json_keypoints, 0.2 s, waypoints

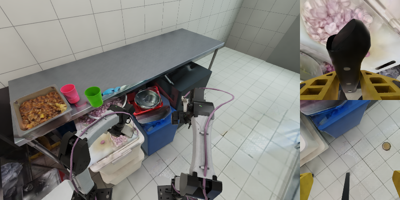R 273 -276 309, 45 0 -89, -2 -100 0, 94. L 312 115 156, 19 31 -93, -95 29 -10, 23. Camera -127 -69 877, 70 -4 -71, -5 -100 1
{"right": {"points": [219.3, -275.4, 416.2, 273.8, -218.6, 309.1, 272.0, -333.0, 308.6]}, "left": {"points": [288.4, 77.1, 267.9, 291.0, 120.9, 154.2, 332.3, 108.4, 158.5]}}

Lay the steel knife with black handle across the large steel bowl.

{"left": {"points": [316.3, 70.3, 269.7, 333.0, 112.7, 158.3, 352.1, 107.3, 160.8]}}
